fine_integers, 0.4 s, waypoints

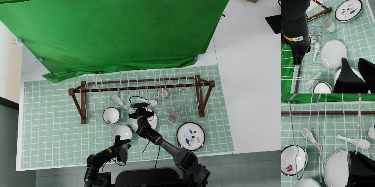R 408 27 182, 61 5 -79, 5 -100 -2, 2. L 210 104 242, 35 -69 -64, -87 1 -49, 25. Camera 165 41 1524, 24 -2 -97, -7 -100 0
40795,2724,18157,-29423,-607,-9957,238,20957,10427,24230,16900,-20984,12409,2489

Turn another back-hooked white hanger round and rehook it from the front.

41937,3499,17117,-29574,13,-10732,0,20947,10422,24230,16897,-20983,12409,2556
